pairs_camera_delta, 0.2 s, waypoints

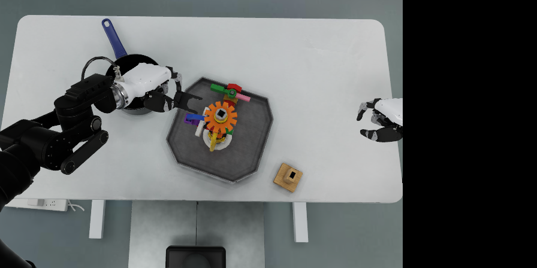R 390 -22 872, -70 28 66, -16 -96 24, 24, tips -54 115 196, -56 176 187, -64 128 153, -84 130 144, -104 131 134. L -53 -81 807, 73 38 56, 29 -93 25, 21, tips 38 129 191, 45 179 195, 56 131 159, 76 135 150, 96 137 141. Camera 993, 0 -24 -97

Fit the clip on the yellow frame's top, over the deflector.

R: rotation rx=+0.1 ry=+0.0 rz=+0.0 grip=+3 thumb thumb_x=+0 thumb_y=+1 thumb_z=+0 index index_x=+0 index_y=+0 index_z=+0 | L: position x=+22 y=+9 z=+7 rotation rx=+0.1 ry=+0.7 rz=+2.6 grip=-21 thumb thumb_x=+0 thumb_y=-1 thumb_z=+0 index index_x=+0 index_y=+0 index_z=+0
